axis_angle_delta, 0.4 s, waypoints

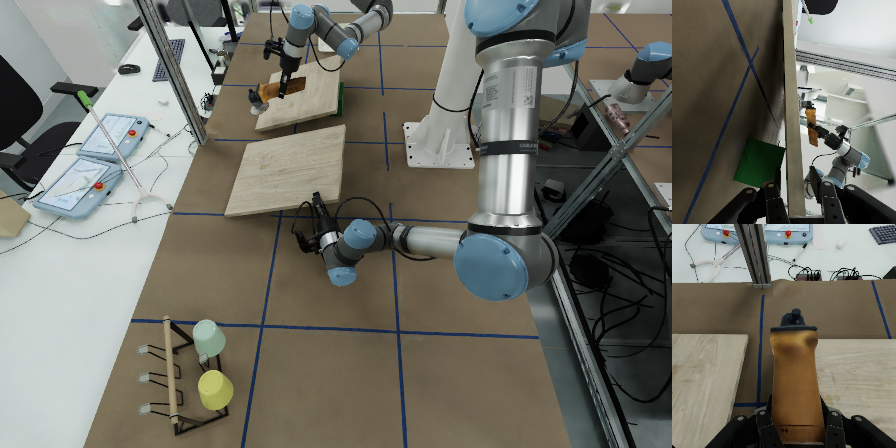R 633 -89 183, 34 -2 -94, -4 -100 0, 55. L 463 399 111, 28 -96 -9, 28 -1 96, 40. Camera 374 1121 1000, 3 -57 -82, -100 -3 -1

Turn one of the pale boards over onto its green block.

right position: 0.0 0.0 0.0; rotation: -0.08 0.97 -0.21 0.1; gripper: 1.4
left position: 0.1 -0.4 0.0; rotation: -0.92 -0.09 -0.38 0.2; gripper: 0.0
